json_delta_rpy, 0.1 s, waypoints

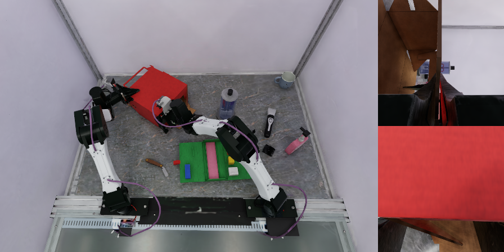R 420 162 33, 49 72 -49, 83 -56 0, 86. L 537 301 124, 67 -74 -1, 1 -1 100, 3. Camera -153 -5 970, 50 4 -87, 2 -100 -4

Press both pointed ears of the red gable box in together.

{"right": {"position": {"x": -17.4, "y": -19.5, "z": 43.6}, "rotation": {"roll": -0.1, "pitch": 0.0, "yaw": 0.0}}, "left": {"position": {"x": 0.9, "y": 0.5, "z": -0.1}, "rotation": {"roll": 0.0, "pitch": -0.1, "yaw": 0.2}, "grip": 0.00}}
